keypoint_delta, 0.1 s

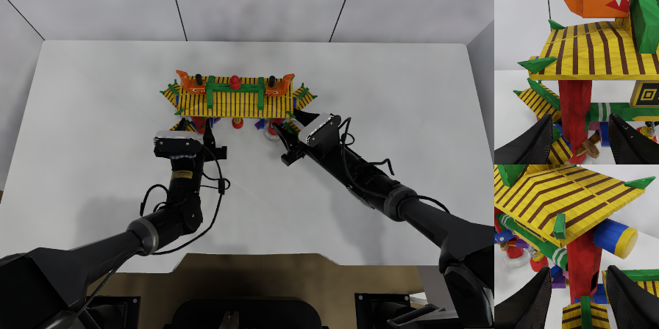R 86 624 290, -64 27 72, 75 1 66, 45. L -107 622 279, 5 29 96, 100 -2 -4, 46. Camera 750, 0 96 29, 100 0 0

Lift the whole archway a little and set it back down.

R525482468504506506514500508 L485478469511496499502495503
